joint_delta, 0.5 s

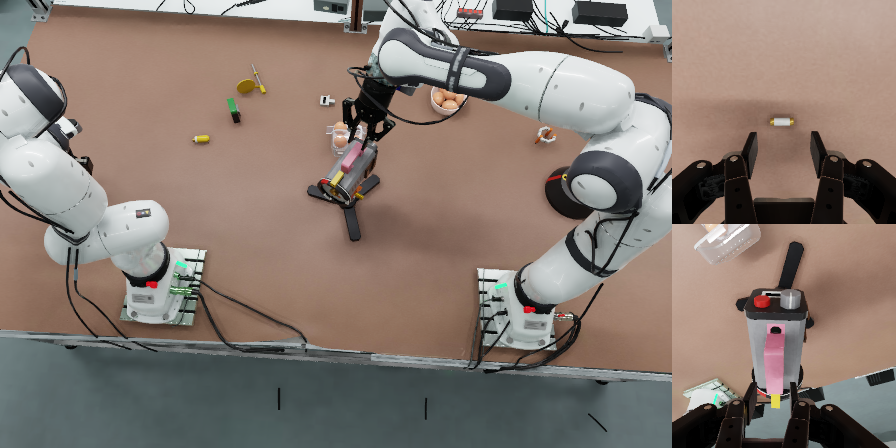R joints 33 7 17 -106 27 106 70, 286 -19 329, -42 24 -88, -49 -87 -1, 36. L joints 20 5 26 -155 -6 159 47, 277 825 58, 0 0 -100, 6 -100 0, 52. Camera -302 10 1276, 36 1 -93, 6 -100 1

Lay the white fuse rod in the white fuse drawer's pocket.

R500500500500500500500501 L504504497503497499503500
